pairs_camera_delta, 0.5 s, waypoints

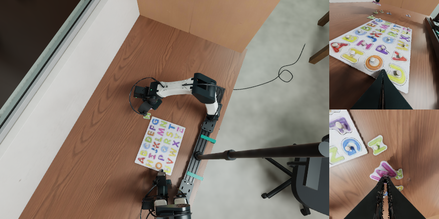R -82 -32 1090, -17 25 95, -79 -61 2, 8. L -12 361 1036, 0 -71 71, 99 -10 -10, 0. Camera 1115, 0 -29 -96

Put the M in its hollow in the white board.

R: position x=+35 y=+111 z=-22 rotation rx=+3.6 ry=-7.7 rz=-39.6 grip=-8 | L: position x=+3 y=+15 z=+14 rotation rx=-7.0 ry=+1.1 rz=+0.2
